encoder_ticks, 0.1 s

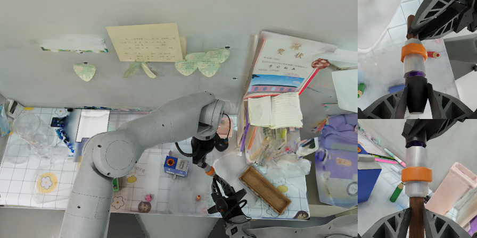R joints -26 -28 -51 -122 26 -9 -69, 335 -143 122, 91 34 -26, 42 -76 49, 15. L joints -10 -98 36 -57 -55 30 -76, 372 -89 175, -34 -1 -94, -89 32 32, 23. Camera 66 -32 1227, 41 2 -91, 4 -100 -1
1749,1734,1471,662,2343,1950,1258,15,1929,934,2455,1400,1419,2389,1184,23

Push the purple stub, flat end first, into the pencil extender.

1753,1733,1473,657,2347,1952,1260,0,1928,935,2454,1398,1419,2390,1186,9
